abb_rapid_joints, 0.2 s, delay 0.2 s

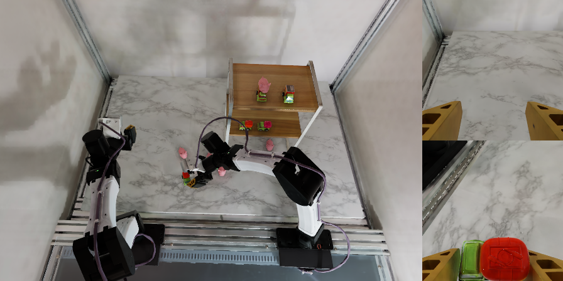R joints 52 116 71 -9 -45 -45, 198 132 81, -29 77 -57, 93 36 2, 46. L joints 22 56 31 2 20 9, 336 369 212, 93 -2 -36, -2 -100 0, 49. Camera -127 47 978, 48 0 -88, 3 -100 2
T_ROB_R: MoveAbsJ [52.5,115.9,70.5,-8.5,-45.1,-45.3], vmax, fine, tool0;
T_ROB_R: g_MoveTo 46.1;
T_ROB_L: MoveAbsJ [22.0,56.4,31.5,2.3,20.1,9.4], vmax, fine, tool0;
T_ROB_L: g_MoveTo 49.5;

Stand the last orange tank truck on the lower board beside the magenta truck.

T_ROB_R: MoveAbsJ [46.6,90.0,45.9,4.8,-28.7,-22.9], vmax, fine, tool0;
T_ROB_R: g_MoveTo 35.4;
T_ROB_L: g_MoveTo 50.4;
